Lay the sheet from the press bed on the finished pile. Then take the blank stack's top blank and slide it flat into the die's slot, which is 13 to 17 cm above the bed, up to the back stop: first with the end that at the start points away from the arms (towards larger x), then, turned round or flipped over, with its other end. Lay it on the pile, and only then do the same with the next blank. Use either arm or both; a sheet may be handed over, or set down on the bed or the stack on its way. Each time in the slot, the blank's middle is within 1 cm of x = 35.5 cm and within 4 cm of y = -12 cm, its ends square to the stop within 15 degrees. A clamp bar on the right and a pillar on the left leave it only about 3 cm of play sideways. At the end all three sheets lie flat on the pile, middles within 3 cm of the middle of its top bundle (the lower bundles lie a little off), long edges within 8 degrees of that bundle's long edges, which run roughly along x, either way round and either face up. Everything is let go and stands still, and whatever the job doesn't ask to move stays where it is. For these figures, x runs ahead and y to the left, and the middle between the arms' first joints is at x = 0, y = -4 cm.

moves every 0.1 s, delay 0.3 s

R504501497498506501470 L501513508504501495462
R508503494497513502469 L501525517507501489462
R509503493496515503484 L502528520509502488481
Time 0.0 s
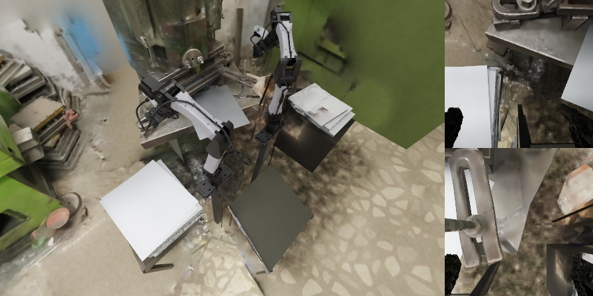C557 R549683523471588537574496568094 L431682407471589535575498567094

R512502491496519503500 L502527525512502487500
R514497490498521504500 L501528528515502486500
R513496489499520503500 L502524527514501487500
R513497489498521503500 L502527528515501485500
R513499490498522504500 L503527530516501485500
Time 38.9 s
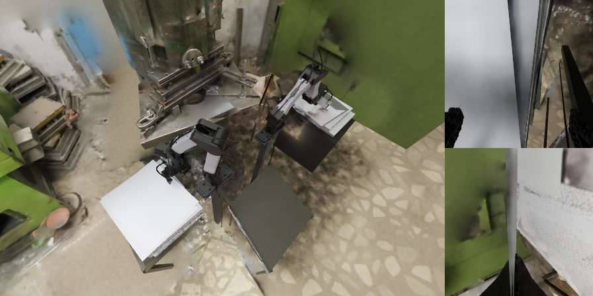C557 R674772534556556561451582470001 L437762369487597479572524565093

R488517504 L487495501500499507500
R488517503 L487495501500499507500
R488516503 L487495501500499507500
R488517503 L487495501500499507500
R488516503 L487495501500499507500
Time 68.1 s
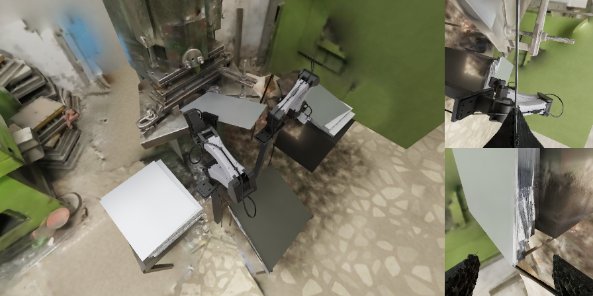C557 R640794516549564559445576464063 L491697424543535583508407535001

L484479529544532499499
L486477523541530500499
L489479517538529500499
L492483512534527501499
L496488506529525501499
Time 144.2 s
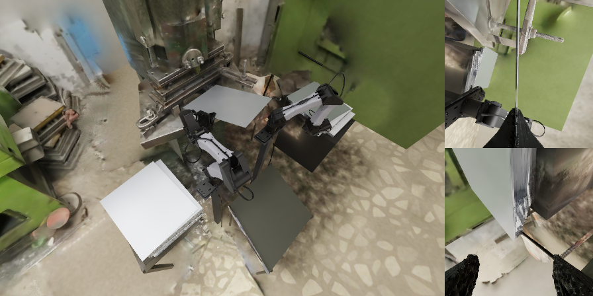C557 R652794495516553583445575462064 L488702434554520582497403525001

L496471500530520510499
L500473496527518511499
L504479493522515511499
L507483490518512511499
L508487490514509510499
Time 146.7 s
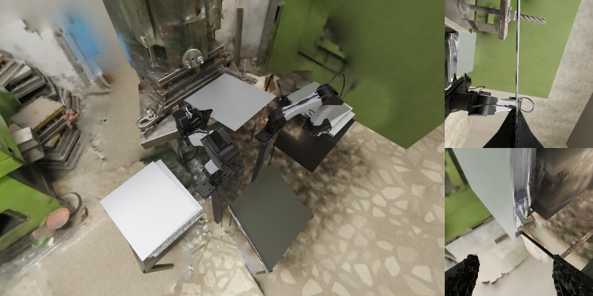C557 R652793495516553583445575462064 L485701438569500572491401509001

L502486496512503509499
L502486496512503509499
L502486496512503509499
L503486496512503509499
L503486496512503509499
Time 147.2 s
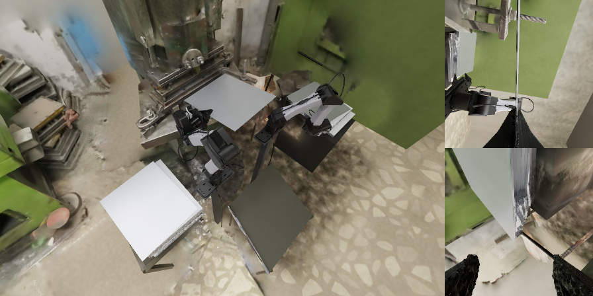C557 R652793495516553583445575462064 L485701438569500572491401509001

L503486496512503509499
L503486496512503509499
L503486496512503509499
L503487496512503509499
L503488496511503508499
L502489497510502508499
L501490499509501507499
L500491500508500507499
L499491500508500507499
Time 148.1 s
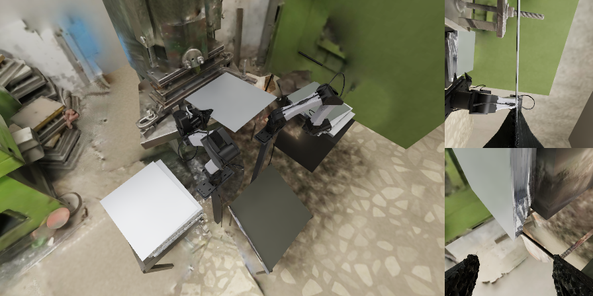C557 R652793495516553583445575462064 L485700437571499571493400506001

L499492500508499507499
L499492500508499507499
L499492500508499507499
L499492500508499507499
L499492500508499507499
L499492500508499507499
L499492500508500507499
L500492500508500507499
L500492500508500506499
L500493500507500506499
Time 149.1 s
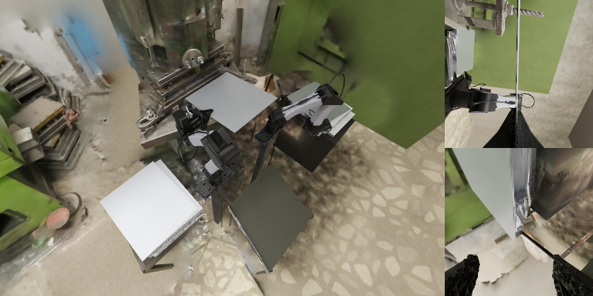C557 R652793495516553583445575462064 L485700437571499570493400506001

L492504500509495508499
L483517501510490508499
L479529507509491508499
L478535514507493506499
L484521514507496507499
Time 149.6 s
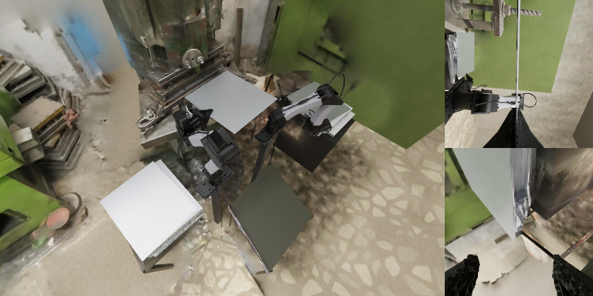C557 R652793495516553583445575462064 L485699437571499570496400502001

L484514516509496509499
L481509518510497509499
L476507524508498508499
L472500528508499508499
L469491531509500509499
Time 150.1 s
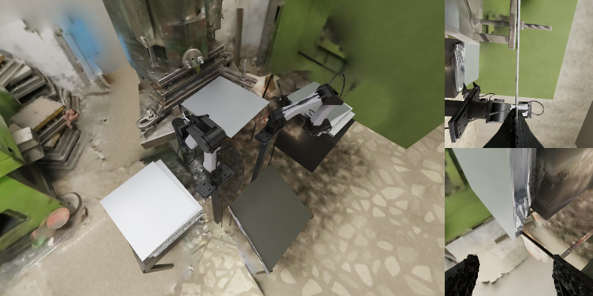C557 R652793495516553583445575462064 L479713439567498574496400501001

L469494531508501508499
L470499530505501505499
L473501528503501503499
L481501520502501502499
L482502518
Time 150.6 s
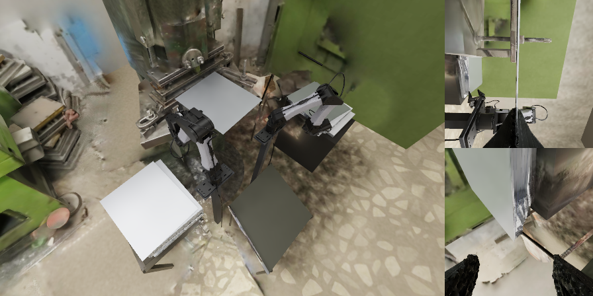C557 R652793495516553583445575462064 L469714449568497573500400497001

L483503516500501501499
L483503517
L484503516
L486505514
L488506513
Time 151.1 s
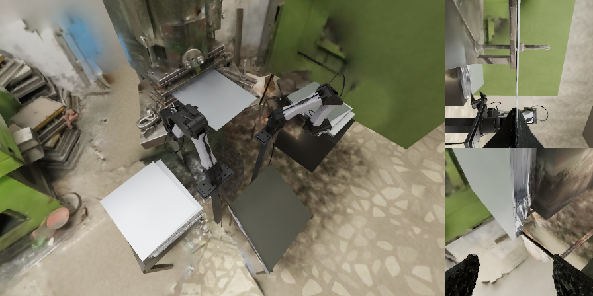C557 R652793495516553583445575462064 L463714456571497571501400495001

L489506512
L489505511
L489504511
L488503512
L490503510
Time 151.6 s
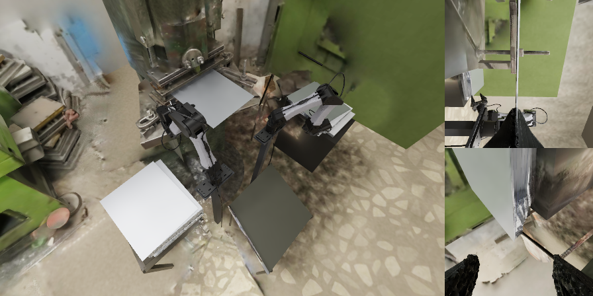C557 R652793495516553583445575462064 L459714459571498571500400496001

L492503508
L494503506
L495503506
L495503506
L495502505
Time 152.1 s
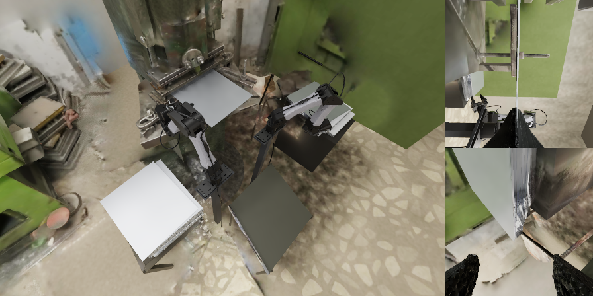C557 R652793495516553583445575462064 L458714461571498571500400497001

L496501504
L496501504
L496501504
L496501504
L496501504
L497501504
L497501503
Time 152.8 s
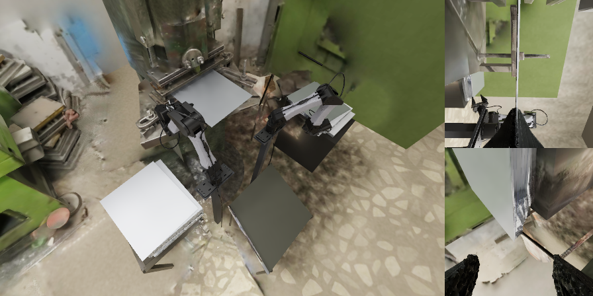C557 R652793495516553583445575462064 L457715461571498571501400496001

L498501503
L498500502
L498500502
L498500502
L498500502
L498500502
L498500502
L498500502
L498500502
L498500502
L507501494498499498499
L516501486496498497499
L526501475497497497499
L535498466498497497499
L534489468501499500499
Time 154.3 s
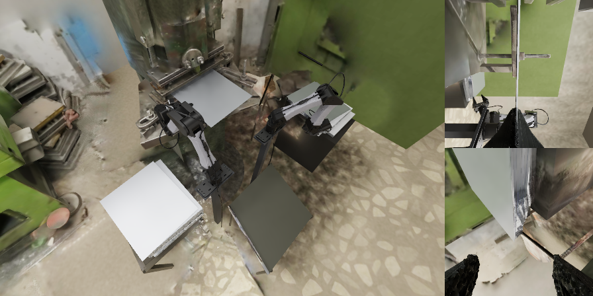C557 R652793495516553583445575462064 L457715461571498571501400496001

L535486467501499500499
L536485466501498500499
L534485467
L535481468
L536477470503500502499
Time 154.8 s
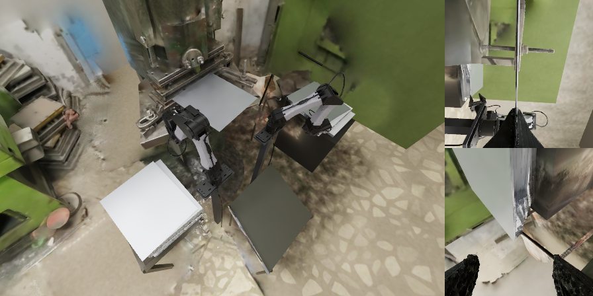C557 R652793495516553583445575462064 L466717452566499575498400500001

L531480475
L529479475
L529481476500501499499
L530480474499501499499
L530477475500501501499
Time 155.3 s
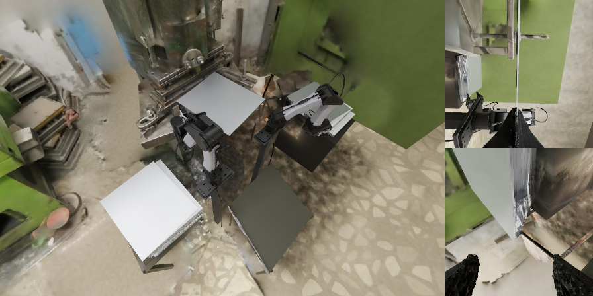C557 R652793495516553583445575462064 L476710441564498577501400496001

L527473477502500503499
L525473478502500504499
L520468481505500507499
L516461485508500510499
L512454490511500514499
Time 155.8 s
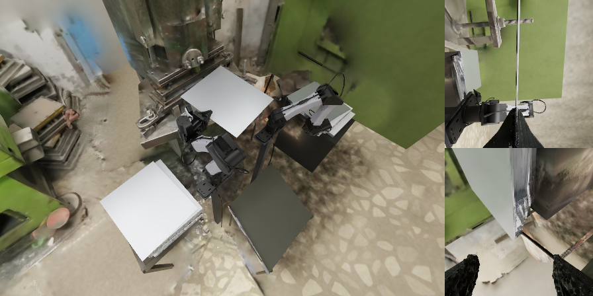C557 R652793495516553583445575462064 L485697433564497577508401490001

L510452491513500517499
L508468494524500530499
L506486496534500542499
L504500498542500551499
L504501498547500557499
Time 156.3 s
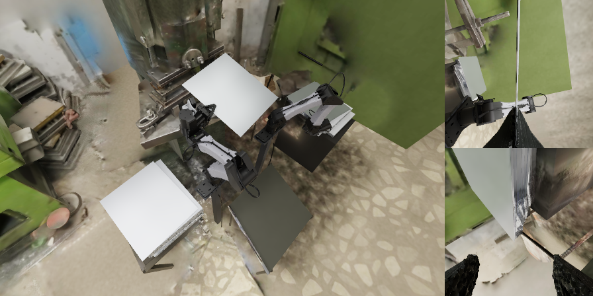C557 R652793495516553583445575462064 L490680428565498576525406476001

L504499498551500562499
L504499498552499564499
L504499498553500565499
L504498498554500565499
L504496498554500566499
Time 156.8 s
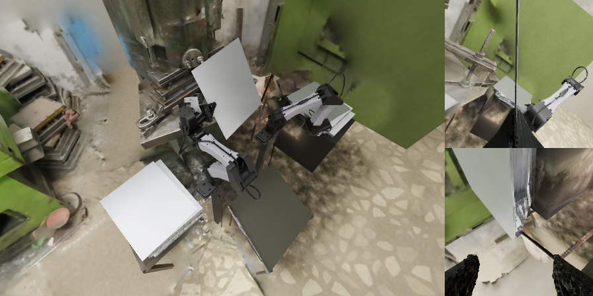C557 R652793495516553583445575462064 L491678426565500576569458441001

L504495498555500566499
L504495498555500566499
L504494498555500566499
L502509500545500553499
L500524502534500541499
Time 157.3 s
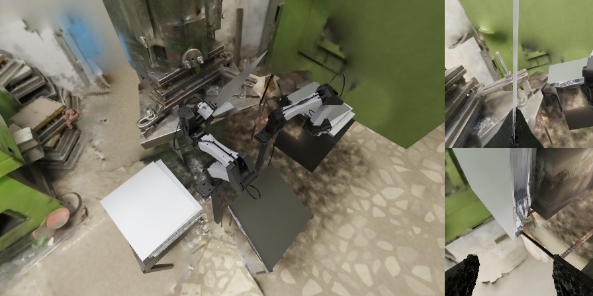C557 R652793495516553583445575462064 L492680425564503577565551444001

L499533504524500528499
L496541507518500521499
L494542510516500519499
L494539510516500518499
L492536512516500518499
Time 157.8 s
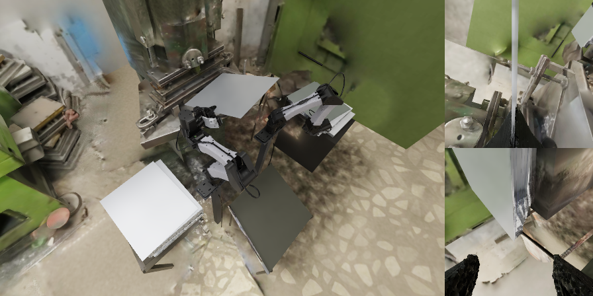C557 R652793495516553583445575462064 L492687426563503578524594477001

L492533512517501518499
L496521508514501515499
L497517506513502513499
L498513505513503512499
L498516505511504510499
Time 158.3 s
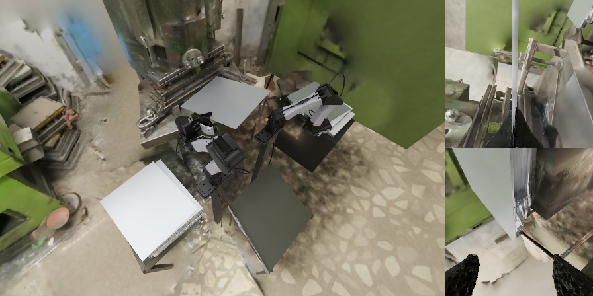C557 R652793495516553583445575462064 L487704432562504579513598485001

L499513503508504508499
L501506500509504509499
L502502499508505508499
L502501499507505506499
L503499499506506505499
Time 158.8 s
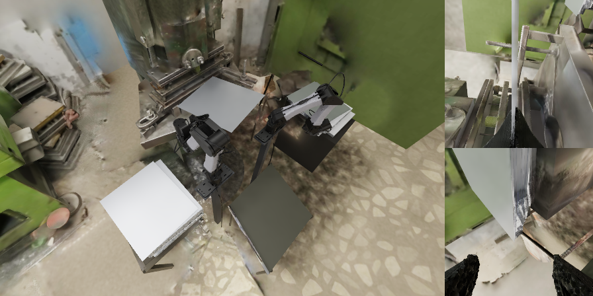C557 R652793495516553583445575462064 L482714437560503580506599491001

L503498499506506505499
L503498499506506505499
L502499498506505505499
L504498496505505504499
L506496495505505503499
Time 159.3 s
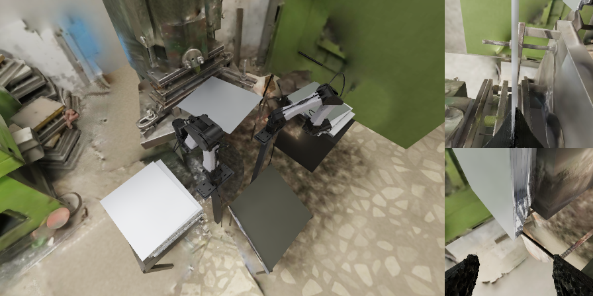C557 R652793495516553583445575462064 L480717439561503579503600494001

L507494494504505503499
L507495494504505503499
L507495494503505502499
L507495494502505502499
L507495494502505502499
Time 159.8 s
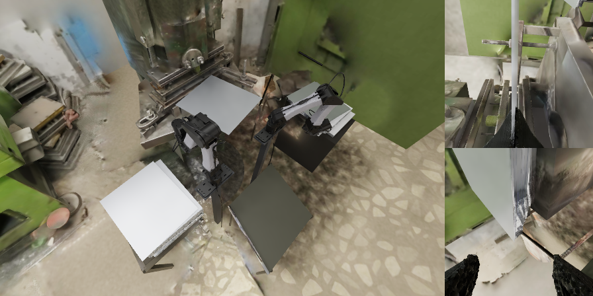C557 R652793495516553583445575462064 L479718440561503579500600496001

L507495494502504501499
L508495493502504501499
L508494493502504501499
L508494493502504501499
L508494493502504501499
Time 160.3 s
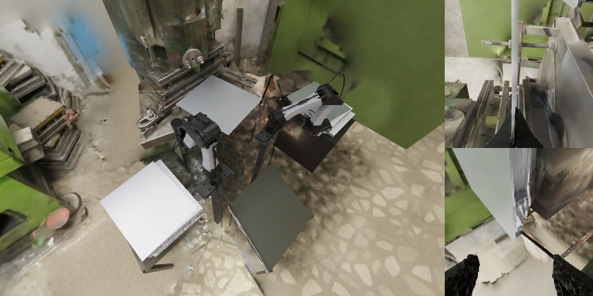C557 R652793495516553583445575462064 L478718440562503579499600497001

L508494493502504501499
L499494501503506501499
L490494509503508502499
L481495518503508502499
L477499522501506501499
L479505520499505498499
L483510517496506496499
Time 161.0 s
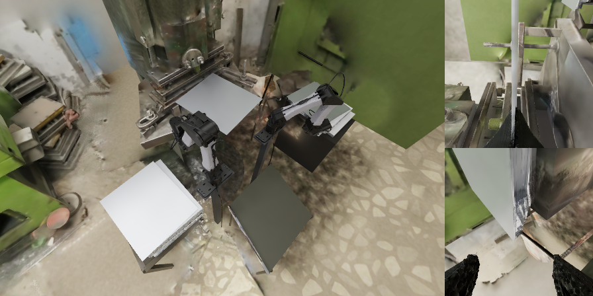C557 R652793495516553583445575462064 L476716442565502576497600500001

L491510509496505496499
L493508508496505496499
L494506506497504496499
L494506507497504496499
L495507506496504496499
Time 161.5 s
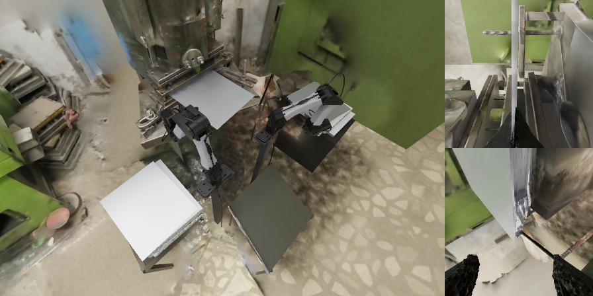C557 R652793495516553583445575462064 L466716452567502574495600502001

L496507504496504496499
L496506505496503496499
L497506504496502497499
L496506504496501497499
L495507505496500497499
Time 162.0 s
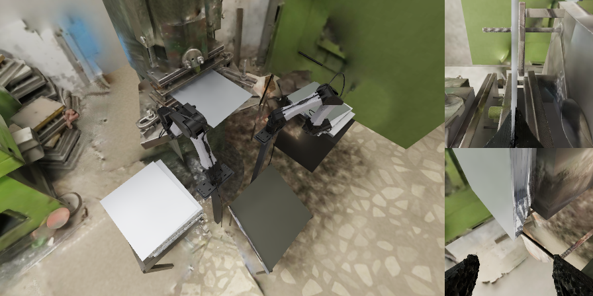C557 R652793495516553583445575462064 L463717455569502572496600502001

L494507507497499497499
L495508506496499497499
L496507504496498497499
L497507504496498497499
L497506503496498497499
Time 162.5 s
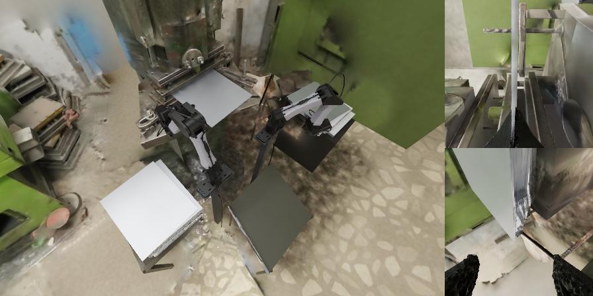C557 R652793495516553583445575462064 L462717456571501570496600502001

L497506503496498497499
L497506503496498497499
L497506503496498497499
L497506503496498497499
L497506503496498497499
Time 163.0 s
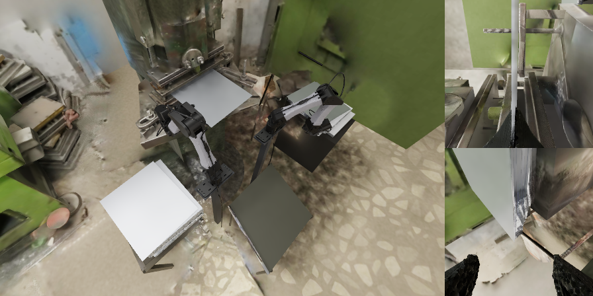C557 R652793495516553583445575462064 L462717457571501570496600502001

L497506503496498497499
L497506503496498497499
L497506503496498497499
L498506503496498497499
L498506503496498497499
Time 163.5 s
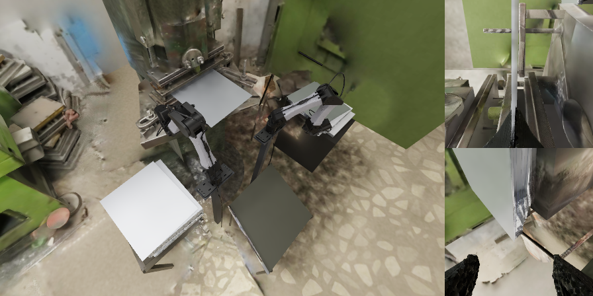C557 R652793495516553583445575462064 L461717457571501570496600502001

L506503495496498497499
L514501488496498497499
L524501477496497497499
L533499468497496497499
L533494469
L534490468501500500499
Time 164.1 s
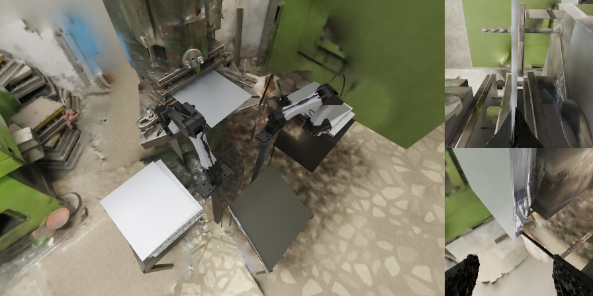C557 R652793495516553583445575462064 L462718456570502571497600501001

L534488467502499500499
L533488468
L529482473496499494499
L524477480490499489499
L522476483484499484499
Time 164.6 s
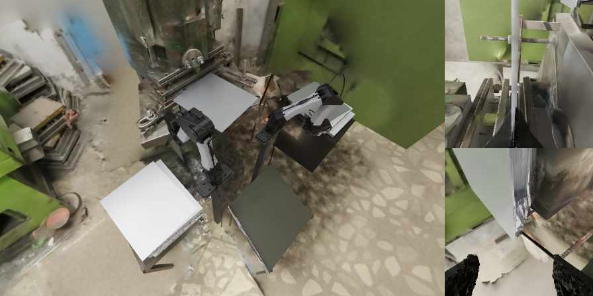C557 R652793495516553583445575462064 L473718445566503575499600497001

L521482484479499479499
L517495488474500474499
L515504493470501471499
R496505503496501504500 L515506494470503471499
R491510504492503509500 L515501494472505472499
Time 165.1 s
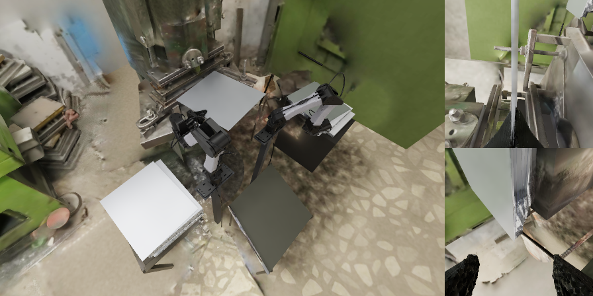C557 R652793495516553583445575462064 L480706438565503576505600492001

R486515505488504513500 L517494492475506475499
R483517505486504515500 L520490490476507476499
R480517503484505516500 L527487485477508477499
R479518499483506516500 L532486481476510477499
R478517496482506516500 L539482476477512477499
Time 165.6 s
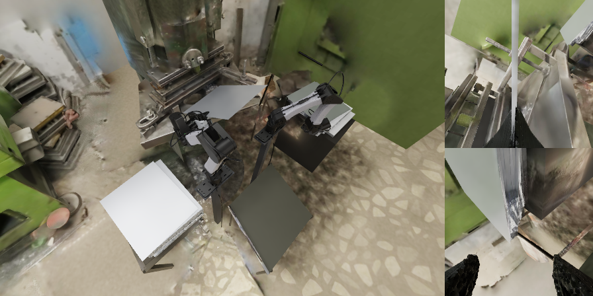C557 R650796496513559580440569459064 L483707436566506575534587463001

R477517494481506515500 L544478473477513478499
R481513494484505512500 L539480474482512481499
R481512493485505511500 L540476474485514484499
R481511491485505511500 L540472474487515486499
R480511491485504511500 L542468474489515487499
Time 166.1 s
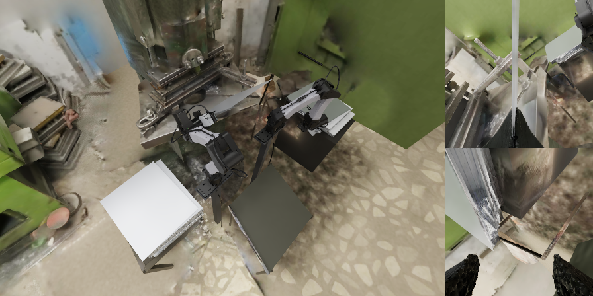C557 R644801497506573568430552451064 L492702432571512569546567442001

R477511490483504511500 L545473484489516494499
R474511489480504512500 L546481497488517499499
R474510487480504511500 L535497512486513501499
R474509485480504510500 L521514521486508501499
R476508483481504509500 L511524524486503501499
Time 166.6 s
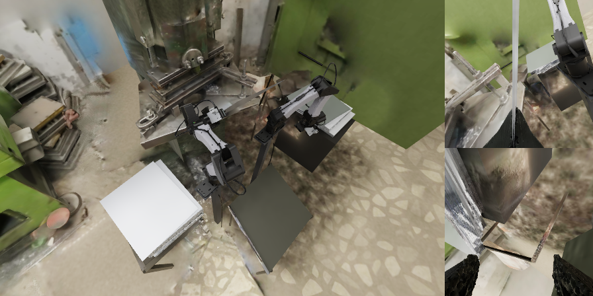C557 R639804496500582557425538446064 L505695428579518559541556428001

R476507481481504509500 L507524527487501502499
R476506481481503509500 L508518529490501502499
R477504481481503508500 L510510528494503500499
R476503480481503508500 L511509528495502499499
R475502479480503507500 L511510530496501500499
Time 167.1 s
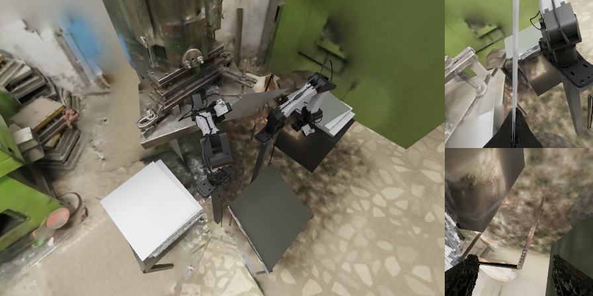C557 R632806494494590542421522442064 L510706438578538550533542416001

R475502478480502507500 L511509530497500500499
R479489489482498503500 L514510529497500499499
R484477500484495499500 L515510527496499498499
R489466509486492496500 L518511527495499498499
R491473505488494497500 L517502522498500497499
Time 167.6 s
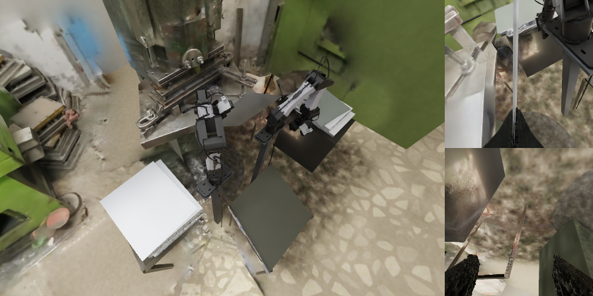C557 R626807491489595528421508440064 L511719449571554545533531411001

R488474500487495498500 L517503520498499497499
R486474499485494497500 L518506518497498498499
R487466504485492495500 L520511519495497498499
R491471504488494495500 L519507516497498497499
R493470502488495494500 L517509513496497498499
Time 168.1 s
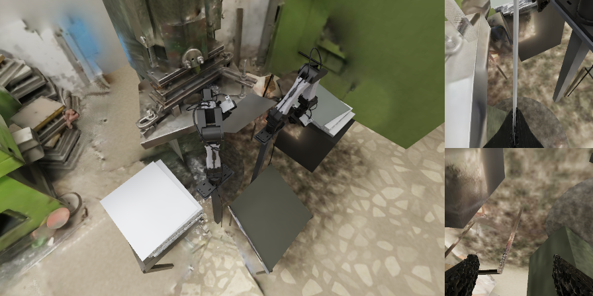C557 R624795498493598520429509431064 L513730455564565541536522409001

R491469499488494494500 L517509512496496499499
R489462501487493492500 L519513513495495500499
R491468502489494493500 L518508512497497499499
R491467500490494492500 L519511512496496499499
R488467496489494492500 L520513513495494500499
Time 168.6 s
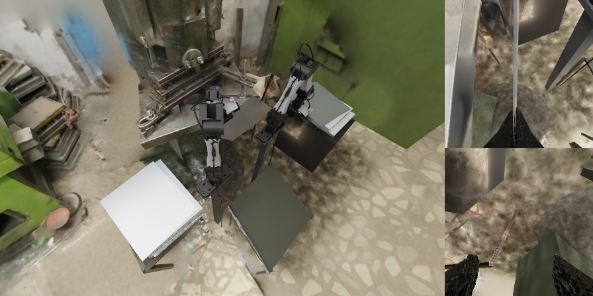C557 R620783503498599513439509422064 L516741457556575535539513409001

R484461496488492491500 L523517513494493501499
R488467497490494492500 L521512511496494499499
R488467494490495491500 L515503509499496497499
R486467490490494491500 L511494510502497495499
R481461490490492490500 L510490512503498495499
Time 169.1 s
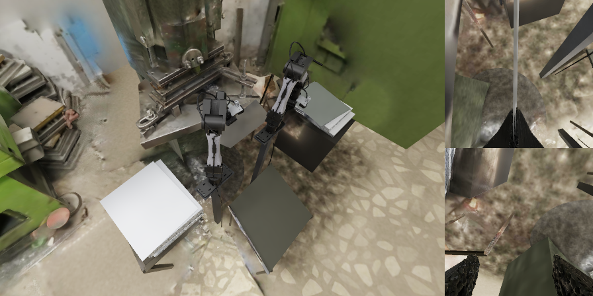C557 R614770508506599509451511414064 L520751458547583529544506410001

R487467491492494491500 L511489511504499494499
R487467488492495491500 L511490510504500494499
R484467485492494491500 L512491508503500494499
R478462485492492490500 L512491508503500494499
R485468487493494491500 L512491508503500494499
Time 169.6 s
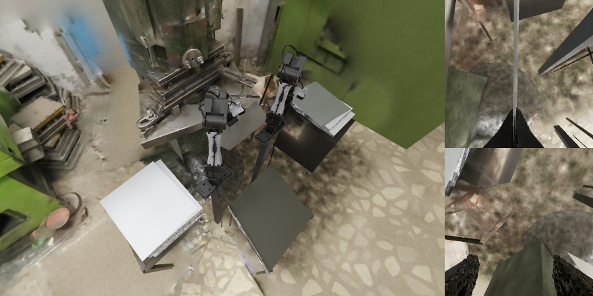C557 R607757510513599508463512408064 L520753458545585528547505412001

R486469483493495491500 L512491508503501494499
R484470479493494491500 L512491508503501494499
R478465477494491491500 L512491508503501494499
R484470480495494491500 L512491507503501494499
R485472477494494492500 L512492507503501494499
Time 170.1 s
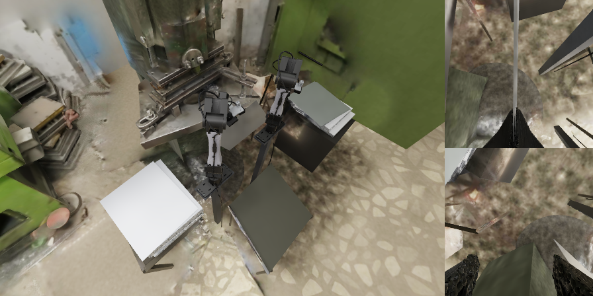C557 R598747508518598508475512404064 L520753458544585528547505412001

R484473475494493493500 L511492506503501494499
R480469474495492493500 L511492506503501494499
R486472477496494493500 L511493506502501494499
R489476477495495494500 L511493506502501494499
R493481477495496494500 L511493506502501494499
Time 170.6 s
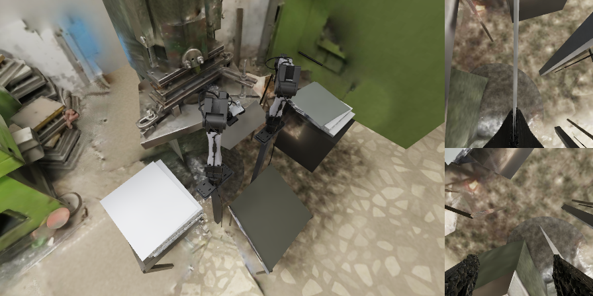C557 R588738503521597510488512401064 L520753459545585529547505412001

R493482478495496494500 L511493505502501494499
R495482481497497494500 L511493505502501494499
R498484484497498495500 L511493504502501494499
R500486485497499495500 L511493504502501495499
R501487487497499495500 L510494503502502495499
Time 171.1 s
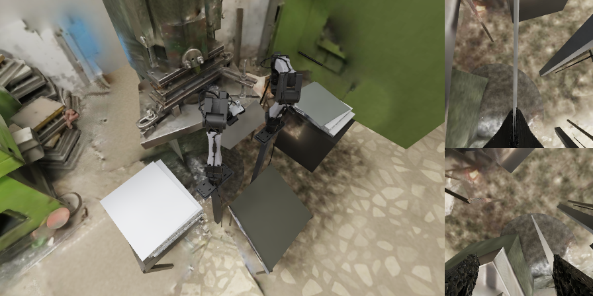C557 R579730497520597512501512401064 L520753459545585529547505412001

R501487488498499495500 L510494503502502495499
R501487489498499495500 L510494503502502495499
R501487489498499495500 L510494503502502495499
R502489491498500495500 L510494503502502495499
R504490492498501495500 L510494503502502495499
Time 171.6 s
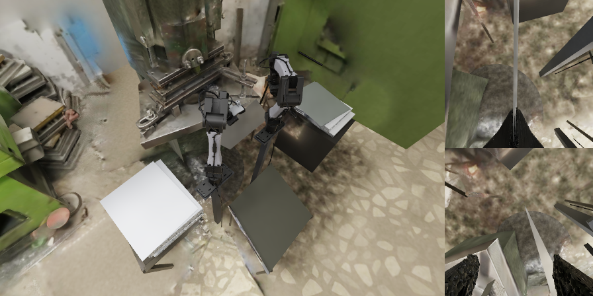C557 R576727494519597512506511401064 L520753459545584529548505412001

R506492494499501495500 L509494503502502496499
R506492495499501495500 L507495502502501497499
R506492495499501495500 L504497502
R506492495499501495500 L501499501
R506492495499501495500
